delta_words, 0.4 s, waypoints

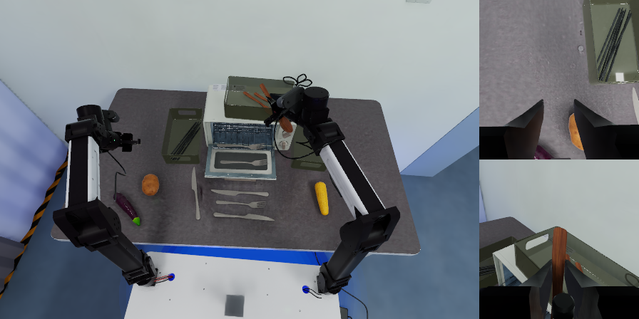R 111 578 584, -58 26 77, 77 -15 62, 14. L -391 735 503, 2 88 47, 100 0 -4, 34. Camera 939, 2 85 52, 100 -2 0

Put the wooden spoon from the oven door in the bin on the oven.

R right 12 up 20 away 79 tipaway 1 cw 2 tipleft 1 close 14 L right 0 tipaway 0 open 1
